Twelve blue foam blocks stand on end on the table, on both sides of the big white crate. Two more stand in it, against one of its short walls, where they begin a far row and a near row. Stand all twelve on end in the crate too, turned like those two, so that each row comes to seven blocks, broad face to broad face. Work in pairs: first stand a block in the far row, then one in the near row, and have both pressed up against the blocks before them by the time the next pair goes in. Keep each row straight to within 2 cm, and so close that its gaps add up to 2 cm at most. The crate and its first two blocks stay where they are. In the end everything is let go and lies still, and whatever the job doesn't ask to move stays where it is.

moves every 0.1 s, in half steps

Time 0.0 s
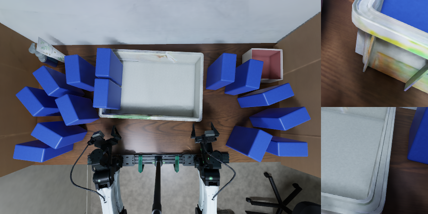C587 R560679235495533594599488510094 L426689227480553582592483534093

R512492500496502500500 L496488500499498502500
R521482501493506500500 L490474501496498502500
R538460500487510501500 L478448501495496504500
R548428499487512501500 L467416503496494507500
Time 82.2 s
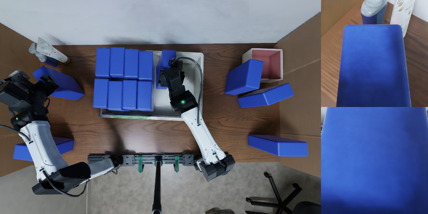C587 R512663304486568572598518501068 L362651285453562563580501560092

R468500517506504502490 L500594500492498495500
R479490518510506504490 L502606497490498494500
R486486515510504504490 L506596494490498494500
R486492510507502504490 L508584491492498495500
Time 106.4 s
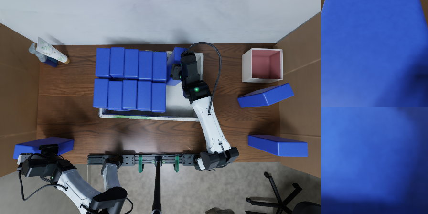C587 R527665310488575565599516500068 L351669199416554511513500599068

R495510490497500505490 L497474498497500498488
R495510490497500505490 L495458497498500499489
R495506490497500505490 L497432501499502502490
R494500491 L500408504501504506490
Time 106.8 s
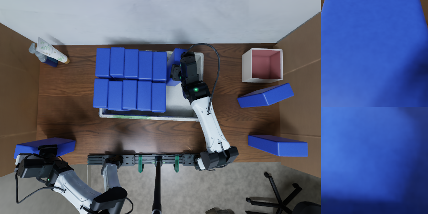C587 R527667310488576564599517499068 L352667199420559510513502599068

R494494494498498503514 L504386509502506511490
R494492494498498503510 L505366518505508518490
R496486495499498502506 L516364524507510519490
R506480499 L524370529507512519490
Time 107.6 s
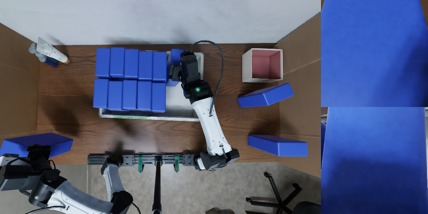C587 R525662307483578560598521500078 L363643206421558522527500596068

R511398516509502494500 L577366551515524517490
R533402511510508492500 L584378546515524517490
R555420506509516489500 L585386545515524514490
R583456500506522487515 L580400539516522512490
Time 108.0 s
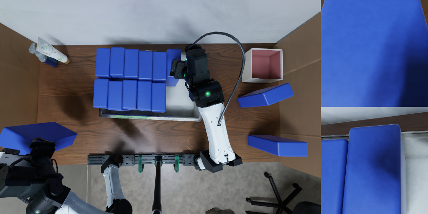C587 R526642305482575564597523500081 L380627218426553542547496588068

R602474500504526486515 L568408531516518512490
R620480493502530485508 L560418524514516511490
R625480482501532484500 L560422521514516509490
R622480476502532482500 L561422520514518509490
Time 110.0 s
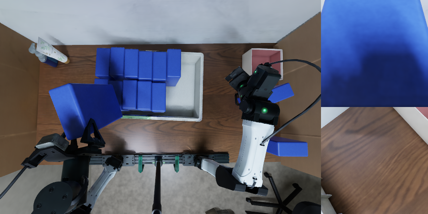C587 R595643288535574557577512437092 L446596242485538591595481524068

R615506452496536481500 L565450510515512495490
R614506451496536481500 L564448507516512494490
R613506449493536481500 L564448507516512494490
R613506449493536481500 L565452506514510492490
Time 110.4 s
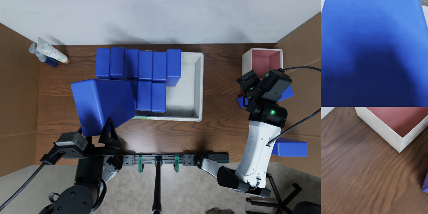C587 R607644284544573552569510428092 L458592244496535594597479512068

R613508449493536481500 L567454507513510494490
R611514447493536481500 L567454507513508494490
R610518446490536482500 L567458507513508494490
R609524444489536484500 L569460506511508493490
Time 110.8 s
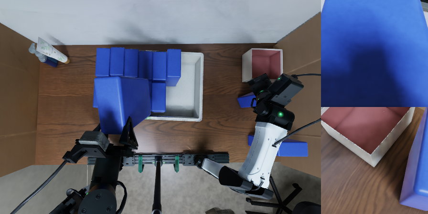C587 R623645279556569545556508418092 L474589246508532594597477500068

R608526445488536485500 L568462505511506493490
R599534449485534486500 L571466504510506495490
R589540457484532488500 L571470504509504496490
R582548460483528489500 L569472503509504496490
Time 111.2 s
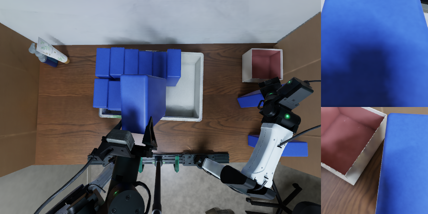C587 R634646274564566539546507411092 L489588247516531594597477492068

R567546465482524491500 L569478506508502498490
R555538466481520493500 L571486504507502500490
R544532471484516492500 L568488505507500500490
R539528475485514493500 L565500506506500502490
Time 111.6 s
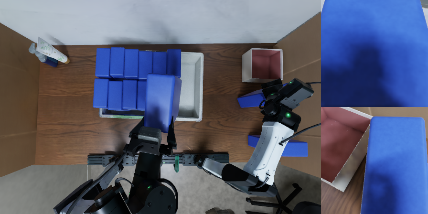C587 R638648273566566535541506409092 L503590247520531593597479486068

R537526476484514495500 L562508506502498504490
R534526476484512495500 L560514507501496506490
R533526478484512495500 L553526510499494509490
R533522478485512493500 L546540510498492511490
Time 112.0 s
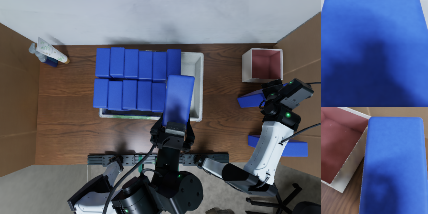C587 R639649272567566534540506409092 L515598249520535591598485485067

R531522477485512493500 L537542509497492512490
R527518479487510494500 L530546512495490511490
R516510486489506495500 L528554515494488513490
R508504491492502497500 L527552517495488511490
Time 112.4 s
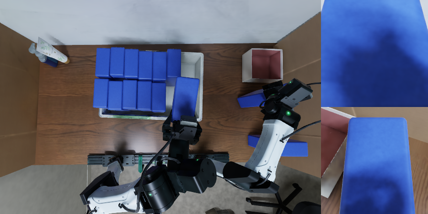C587 R642651270569567527536501407092 L521608250515542589599493486067

R502500497 L525552521496488510490
R502496501 L522552521497488508490
R501496503 L519556522498488511490
R499496502 L519566526496488514490
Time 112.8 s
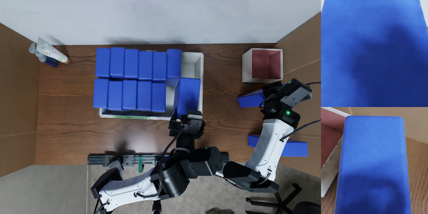C587 R642652269570567526536498407092 L526619252511548587599497489067

R501496503 L520578529497488517490
R501496503 L518580531497488517490
R501496503 L517580530498488518490
R501494503 L514578530501488517490
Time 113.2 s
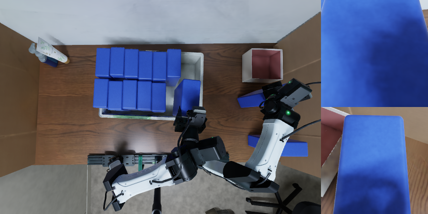C587 R642652269570567525536498407092 L531634255504554584599505491067

R501494503 L511578531501488517490
R501496503 L505574529503488518490
L500566526504488517490
L495554523506488516490
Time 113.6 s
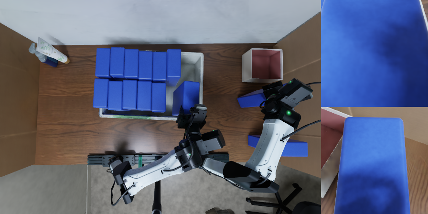C587 R643652269570567526536498407092 L534647257499557582599512492067

L493542522508488514490
L492526521510490511490
L488522519510490511490
L487518518510490511490
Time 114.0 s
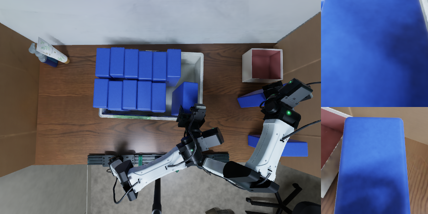C587 R643652269570567526536498407092 L535653257497557582599515493067

L487516518510490511490
L488518519510492511490
L489514517510492511490
L488514516511492512490
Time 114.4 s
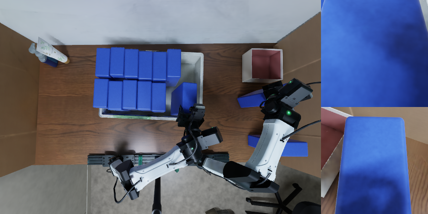C587 R642652270570567526536499407092 L535656258495557582598516494067

L485514516511492512490
L486512515511492512490
L486504515510492511490
L489496514511492509490
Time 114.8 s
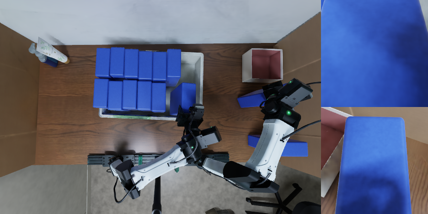C587 R642652270570567526536499407092 L534658258494557582598518495067

L489496514509492508490
L489496514509492508490
L489494514509494508490
L491490514508494505490
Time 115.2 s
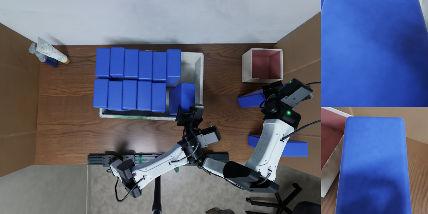C587 R642652270570567526536499407092 L534660258491555583598521496067

L494486510508496503490
L495486508506496502490
L498488506
L501492503
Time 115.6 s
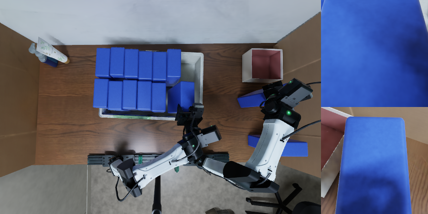C587 R642652270570567526536499407092 L533658259489553584597522499067

hold
hold
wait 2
R502508501 L493506503499502497490
R505518503 L484510506
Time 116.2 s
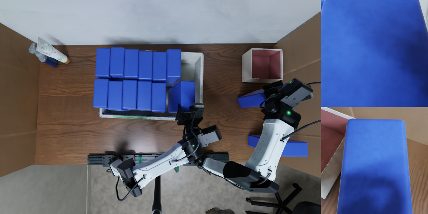C587 R643651270570566527536500407092 L533658260489552585598521500067

R508542503 L468520506499502497490
R509568501 L454518502
R505594496490498505500 L454502497499504497490
R503604495489498507500 L461494494502504497490
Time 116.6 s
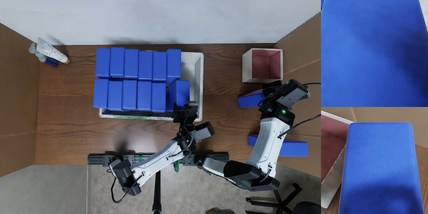C587 R645655272572563529536502407092 L529665262488552585598521501067

R498596492489498507500 L469496492502506497490
R496584491491500506500 L475504491
R495568490492500505500 L479504492
R493556489492500505500 L482502491
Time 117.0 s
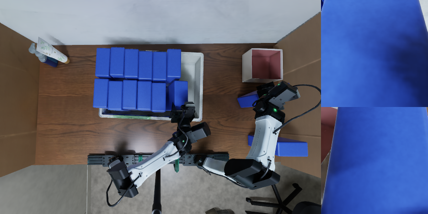C587 R646666273571564528536501407092 L527666262490550586598519500067

R491544487492500505488 L488498493
R493536489492500505488 L491496492
R493524489492500505469 L493496493
R492516490492500505474 L493496493
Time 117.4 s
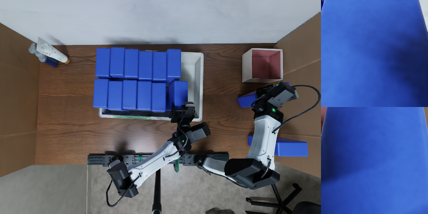C587 R646667272571564528536501407069 L527667262490550586598519500067

R492512490492500505486 L493494493
R492508490492500505488 L491496492
R494494491493498503488 L493496493
R494478491493498503488 L493496493
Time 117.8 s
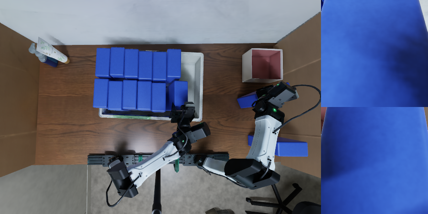C587 R646667272571565528536500407068 L527667262490551586598519500067

R490452494497498501490 L492496495
R487426494500496496490 L493496496
R483404497505494492490 L494496498499500502514
R475384498510492488490 L496496500499500502511
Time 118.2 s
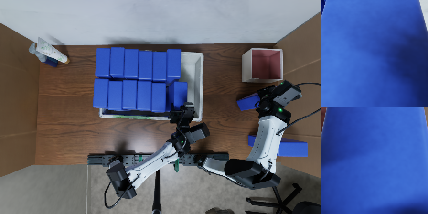C587 R644662270568569525538496407068 L526666261491552585598520498074

R465370495512492484490 L497492501500498500507
R458358492516490482490 L502492501
R448356496517488480490 L506484502
R446362492515488481490 L511472502
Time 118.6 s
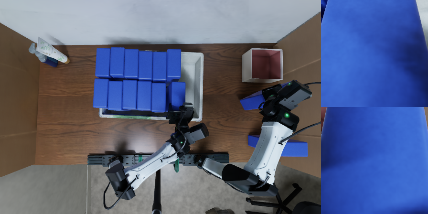C587 R639649270569565531542498409068 L524665261489552585597523499078

R443370490513488482490 L514454504501500491500
R442374487513488482490 L516444505502500489500
R440376486515488481490 L514440504501500491500
R439374485515488481490 L514436504502500489500
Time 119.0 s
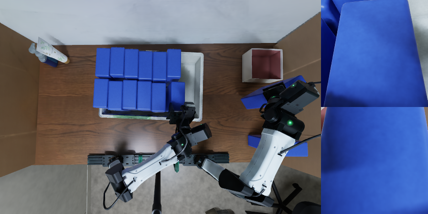C587 R632636270569562538549499413068 L524657261489552585597523499078

R434378484516486482490 L514428504502500489500
R431382485515484484490 L512424503501502491500
R427392489514482485490 L493426503500502488500
R421400495516478486490 L474438500499504487500
